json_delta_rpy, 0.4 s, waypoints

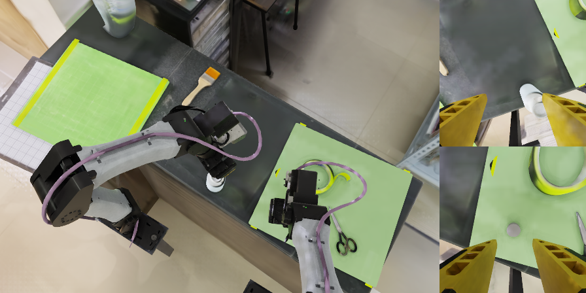R 232 -130 50, 22 9 -97, 40 -92 0, 53. L 259 109 111, 28 -13 -95, -41 -91 0, 86. Camera -19 -69 1009, 31 18 -93, 51 -86 0

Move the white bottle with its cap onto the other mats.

{"right": {"position": {"x": 10.0, "y": 5.5, "z": -28.8}, "rotation": {"roll": 0.7, "pitch": -0.4, "yaw": 0.2}}, "left": {"position": {"x": -71.3, "y": -11.3, "z": 8.8}, "rotation": {"roll": -0.8, "pitch": -1.2, "yaw": -6.5}, "grip": 0.90}}
